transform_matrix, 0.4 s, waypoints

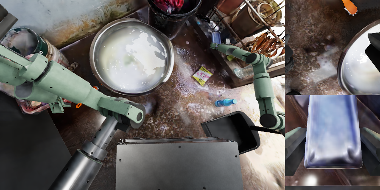R 821 -400 130, 69 -1 -72, -1 -100 1, 53. L 397 452 401, -2 -3 -100, 100 3 -2, 75. Camera 312 200 896, 17 -8 -98, 0 -100 8
right matrix: 0.721 -0.011 0.693 0.821 -0.004 -1.000 -0.011 -0.400 0.693 0.005 -0.721 0.130; gripper: 0.053
left matrix: -0.029 0.999 -0.017 0.397 0.999 0.028 -0.026 0.452 -0.026 -0.018 -1.000 0.401; gripper: 0.075

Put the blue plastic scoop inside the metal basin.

right matrix: 0.716 -0.002 0.698 0.818 -0.003 -1.000 0.000 -0.398 0.698 -0.002 -0.716 0.137; gripper: 0.012
left matrix: -0.029 0.999 -0.017 0.397 0.999 0.029 -0.026 0.452 -0.026 -0.018 -1.000 0.401
